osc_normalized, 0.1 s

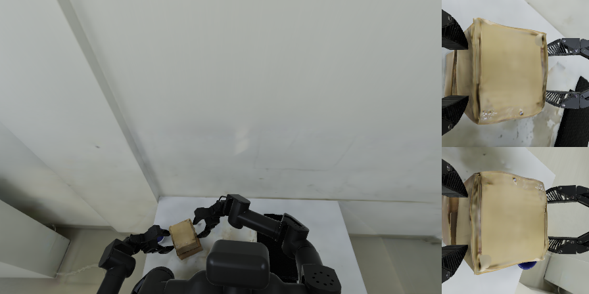R 348 178 189, -23 59 -78, 92 40 4, 62. L 288 311 188, 29 -57 -77, -91 -42 -4, 60. Camera -54 39 1388, 63 2 -78, 3 -100 0

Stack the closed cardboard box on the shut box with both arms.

[0.003, -0.007, 0.000, 0.000, 0.000, 0.000, -0.14, -0.003, 0.005, 0.002, 0.000, 0.000, 0.000, -0.13]
